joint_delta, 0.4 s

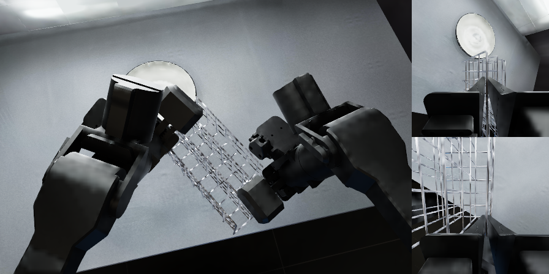R joints 13 87 78 -73 -12 -13, 275 -150 150, 8 23 -97, 46 -87 -16, 1. L joints -32 97 94 -52 -3 -64, 375 24 216, 51 -26 -82, 41 -77 49, 2. Camera 155 -1 753, 35 -8 -93, -22 -98 0

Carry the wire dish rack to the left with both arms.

R548524523508505537499 L539473472501516523498
